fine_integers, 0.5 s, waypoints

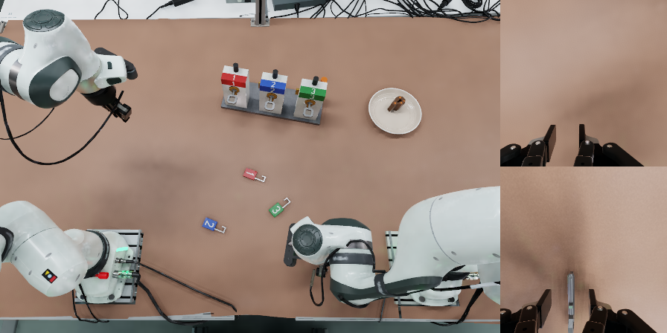R -10 -199 32, -7 -32 -94, 98 -20 0, 45. L 379 426 266, -1 1 -100, -51 -86 0, 30. Camera -43 32 1043, 32 2 -95, 0 -100 -2
-1044,-19879,3188,22547,18345,-3811,4547,37894,42618,26573,-30276,8271,191,3028

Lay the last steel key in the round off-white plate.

-873,-19091,2178,22349,18458,-3757,4607,37905,42603,26574,-30278,8269,187,3006
